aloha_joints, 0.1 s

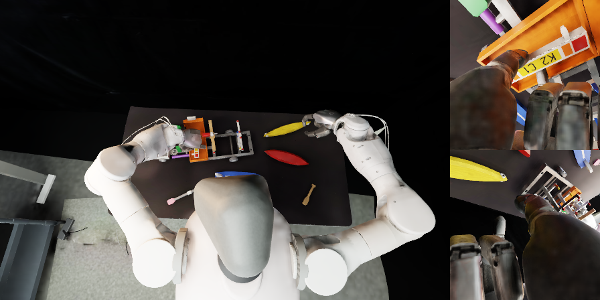R joints 113 -66 -29 82 -81 18 16, 516 -300 222, -6 36 -93, -100 -9 3, 26, tips -43 -80 193, -39 -115 197, -20 -80 98, 0 -81 92, 18 -88 81. L joints 109 -40 -55 80 -121 -29 25, 460 201 73, 16 5 -99, 32 -95 1, 20, tips -40 82 189, -39 116 195, -16 79 100, 3 80 94, 21 85 83. Camera 67 45 1156, 34 1 -94, 4 -100 0
[1.896, -0.692, -0.954, 1.398, -2.120, -0.505, 0.429, 0.21, -0.040, 0.082, 0.189, -0.039, 0.116, 0.195, -0.016, 0.079, 0.100, 0.003, 0.080, 0.094, 0.021, 0.085, 0.083, 1.980, -1.154, -0.511, 1.430, -1.419, 0.307, 0.271, 0.28, -0.043, -0.080, 0.193, -0.039, -0.115, 0.197, -0.020, -0.080, 0.098, 0.000, -0.081, 0.092, 0.018, -0.088, 0.081]

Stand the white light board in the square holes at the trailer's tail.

[1.929, -0.709, -0.953, 1.423, -2.114, -0.492, 0.442, 0.07, -0.040, 0.082, 0.189, -0.039, 0.116, 0.195, -0.016, 0.079, 0.100, 0.003, 0.080, 0.094, 0.021, 0.085, 0.083, 1.980, -1.154, -0.511, 1.430, -1.419, 0.307, 0.271, 0.31, -0.043, -0.080, 0.193, -0.039, -0.114, 0.196, -0.020, -0.080, 0.098, 0.000, -0.081, 0.092, 0.018, -0.088, 0.081]
